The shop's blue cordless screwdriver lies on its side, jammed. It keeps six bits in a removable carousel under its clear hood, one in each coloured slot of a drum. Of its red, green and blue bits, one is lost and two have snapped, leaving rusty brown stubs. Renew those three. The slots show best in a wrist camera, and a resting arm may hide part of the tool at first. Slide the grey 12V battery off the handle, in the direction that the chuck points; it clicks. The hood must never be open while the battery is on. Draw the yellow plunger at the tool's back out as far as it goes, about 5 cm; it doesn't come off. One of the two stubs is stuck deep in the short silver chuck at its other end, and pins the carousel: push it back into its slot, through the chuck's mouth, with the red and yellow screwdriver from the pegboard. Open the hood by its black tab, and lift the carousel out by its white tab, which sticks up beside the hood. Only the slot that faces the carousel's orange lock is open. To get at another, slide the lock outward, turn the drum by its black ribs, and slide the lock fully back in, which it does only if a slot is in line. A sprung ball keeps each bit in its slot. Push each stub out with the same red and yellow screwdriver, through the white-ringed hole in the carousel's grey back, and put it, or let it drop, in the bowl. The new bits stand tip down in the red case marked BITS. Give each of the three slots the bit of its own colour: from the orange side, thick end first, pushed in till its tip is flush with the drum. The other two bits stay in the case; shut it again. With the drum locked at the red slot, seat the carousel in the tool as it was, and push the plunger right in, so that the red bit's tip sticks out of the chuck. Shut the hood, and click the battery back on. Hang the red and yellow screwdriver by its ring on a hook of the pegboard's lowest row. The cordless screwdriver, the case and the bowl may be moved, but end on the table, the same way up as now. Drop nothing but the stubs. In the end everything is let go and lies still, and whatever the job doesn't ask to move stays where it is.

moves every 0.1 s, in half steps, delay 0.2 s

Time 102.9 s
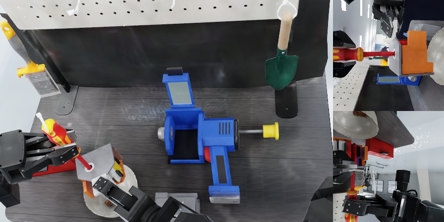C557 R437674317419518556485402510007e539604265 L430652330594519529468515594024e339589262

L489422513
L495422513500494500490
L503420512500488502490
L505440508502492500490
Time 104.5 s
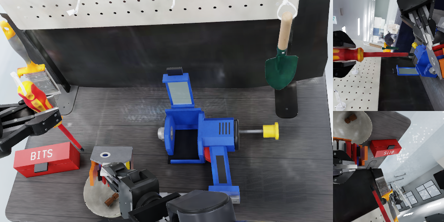C557 R443671324433535566519423561007e546604260 L432628333586523545451515586024e331576255

R505488510471516513494e508510483 L506490503500492502490
R505490510469516515494e506512483 L504490504500492502490
R505490510470516517494 L504490504498492502490
R505490510469516515494 L504490504498494500490
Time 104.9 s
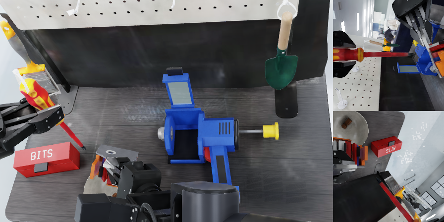C557 R445670327438544565534441573007e547605259 L433627334583525550446514583024e331576255

R503490510469516515494 L507490505500494500490
R501488510471514515494 L505492506500492502490
R503490510471516515494 L508492501500494502490
R503490510471516515494 L508492503500494500490
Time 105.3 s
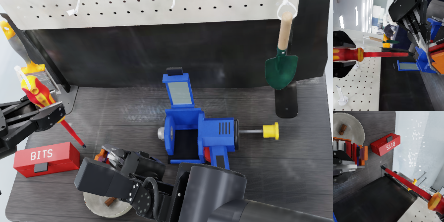C557 R447669329442553562549463579007e547605258 L434626335580526554441515579024e331575255

R503490510469516515494 L506494503500492500490
R503490512469516515494 L508496501500492502490
R501490512473514515494 L512510503498490502490
R499490510477512512494 L515518505498488502490
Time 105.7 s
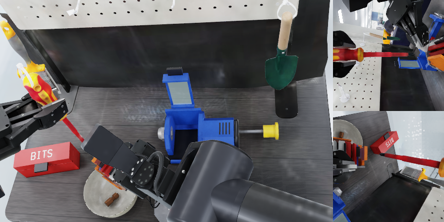C557 R449668331444561556562486577007e547605258 L435626335576527559436514576024e331576256

R499494506481510510494 L512518501498490502490
R496494502491504507494e494508497 L508516497498492502490e506518501
R494496499 L506514497e504518500
R491498495 L506514499500496500490
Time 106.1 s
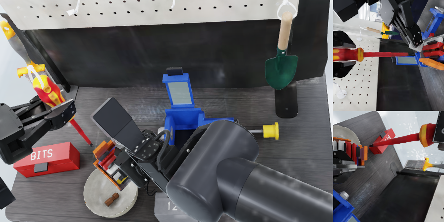C557 R450667333445565552568499573007e546606259 L437629336571530564430513570024e333578258

R491498495 L502514502
R491498495 L504514502500496500490
R492496497 L502514502
R492496497 L502508500
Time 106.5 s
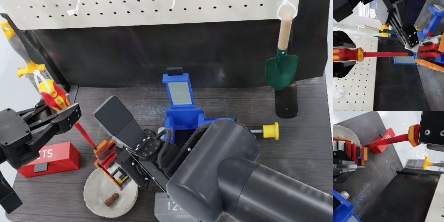C557 R450667333445565552568500573007e546606258 L438632336569530566428513568024e334580258

R492496497
R492496497
R492496497
R494498497
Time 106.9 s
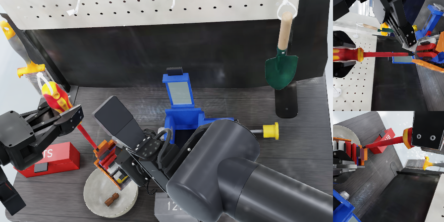C557 R450667333444565552568500573007e546606258 L438633336569530566428514568024e334581259

R496498498
hold
hold
hold
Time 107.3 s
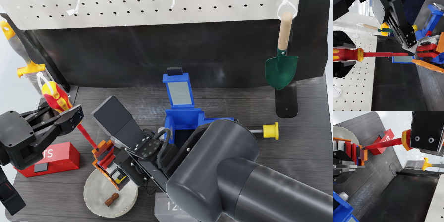C557 R449667333444564552568500574007e546606258 L438633336569530567428514568024e334582259

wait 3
L502512500498498500490
L502522500
L500526500
L496526502
L493514507
L487502509
